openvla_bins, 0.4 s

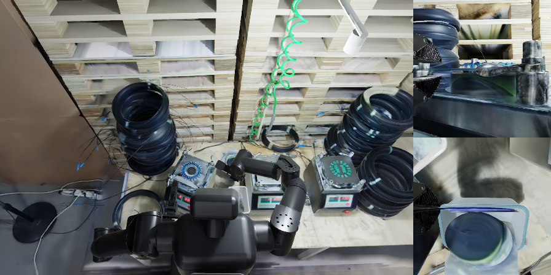R 198 234 1531, 17 19 97, 45 -89 9, 1. L -172 257 1345, 7 -82 58, -1 58 82, 18. Camera 1518, 0 -57 -82

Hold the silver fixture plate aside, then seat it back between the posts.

125 126 114 128 128 128 0 128 128 128 128 128 128 42
